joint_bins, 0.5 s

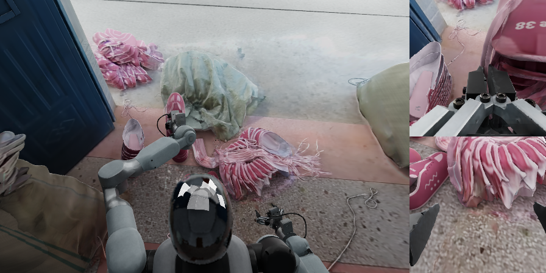R joints -117 49 43 114 31 -2 -6, 303 -339 282, 79 21 -57, 27 -96 2, 92. L joints -15 -70 55 -71 -103 17 -74, 758 147 472, 75 34 -57, 25 -94 -23, 4. Camera -105 5 1588, 55 -4 -83, -6 -100 1

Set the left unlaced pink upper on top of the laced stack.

128 128 128 128 128 128 128 255 130 127 130 132 131 126 132 0
